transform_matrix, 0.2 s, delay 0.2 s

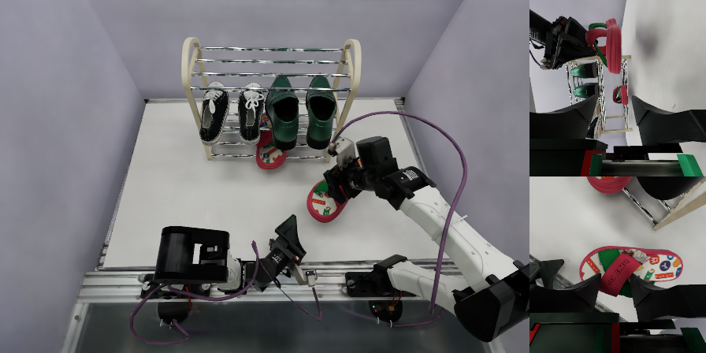R 250 -174 164, 50 41 -77, 65 -76 1, 59. L 149 -41 108, 71 -70 -8, -7 5 -100, 70. Camera -115 41 855, 50 0 -86, -1 -100 0
right matrix: 0.580 0.646 0.496 0.250 0.500 -0.763 0.409 -0.174 0.643 0.010 -0.766 0.164; gripper: 0.059
left matrix: -0.700 -0.065 0.712 0.149 -0.714 0.047 -0.698 -0.041 0.012 -0.997 -0.079 0.108; gripper: 0.070

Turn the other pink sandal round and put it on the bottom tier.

right matrix: 0.423 0.837 0.346 0.249 0.641 -0.547 0.538 -0.125 0.640 -0.006 -0.768 0.166; gripper: 0.019
left matrix: -0.700 -0.062 0.712 0.149 -0.714 0.046 -0.698 -0.041 0.011 -0.997 -0.077 0.109
